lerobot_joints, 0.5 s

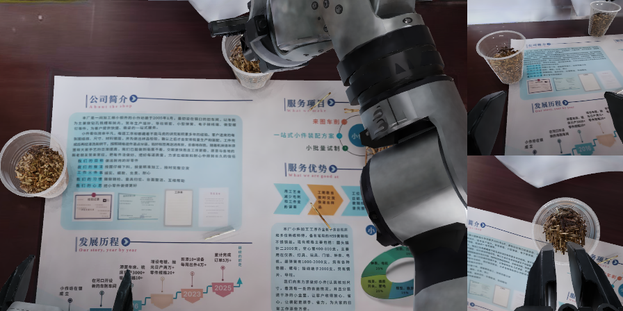R joints -83 -10 22 62 74 75 -31, 377 -20 88, 27 21 -94, 25 -96 -14, 11. L joints 53 14 -9 -41 -4 -1 -4, 158 138 81, 92 -15 -35, -16 -99 1, 81. Camera 77 -2 742, 28 0 -96, 1 -100 0
{"right_j1.pos": -83.4, "right_j2.pos": -10.4, "right_j3.pos": 22.0, "right_j4.pos": 61.8, "right_j5.pos": 74.4, "right_j6.pos": 75.2, "right_j7.pos": -31.1, "right_grip.pos": 14, "left_j1.pos": 53.1, "left_j2.pos": 13.6, "left_j3.pos": -9.5, "left_j4.pos": -41.4, "left_j5.pos": -3.7, "left_j6.pos": -0.8, "left_j7.pos": -4.4, "left_grip.pos": 100}

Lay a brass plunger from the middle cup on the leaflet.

{"right_j1.pos": -84.8, "right_j2.pos": -8.4, "right_j3.pos": 26.2, "right_j4.pos": 67.7, "right_j5.pos": 69.5, "right_j6.pos": 70.4, "right_j7.pos": -22.8, "right_grip.pos": 13, "left_j1.pos": 53.1, "left_j2.pos": 13.6, "left_j3.pos": -9.5, "left_j4.pos": -41.4, "left_j5.pos": -3.7, "left_j6.pos": -0.8, "left_j7.pos": -4.4, "left_grip.pos": 100}
